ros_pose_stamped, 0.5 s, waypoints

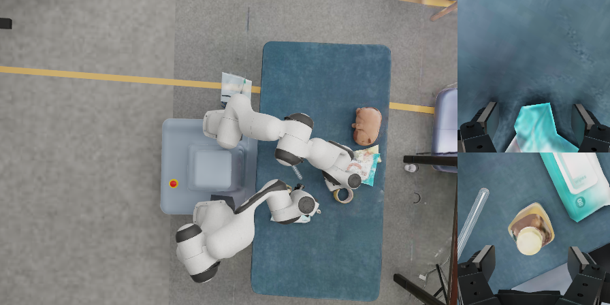R 318 -66 265, 3 -1 -100, -42 -91 0, 63. L 581 40 15, 0 0 -100, -53 85 0, 62. Camera -56 107 2014, 3 0 -100, 99 11 3
right_pose: {position: {x: 0.3177, y: -0.0665, z: 0.2652}, orientation: {x: 0.976, y: -0.216, z: 0.013, w: 0.001}}
right_gripper: {position: 0.0631}
left_pose: {position: {x: 0.5814, y: 0.0399, z: 0.0149}, orientation: {x: 0.277, y: -0.961, z: -0.002, w: 0.001}}
left_gripper: {position: 0.0617}

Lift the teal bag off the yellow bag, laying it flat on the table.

right_pose: {position: {x: 0.3095, y: -0.0626, z: 0.2620}, orientation: {x: 0.976, y: -0.217, z: 0.001, w: 0.001}}
right_gripper: {position: 0.0633}
left_pose: {position: {x: 0.5803, y: 0.0402, z: 0.0166}, orientation: {x: 0.276, y: -0.961, z: -0.002, w: 0.003}}
left_gripper: {position: 0.0618}
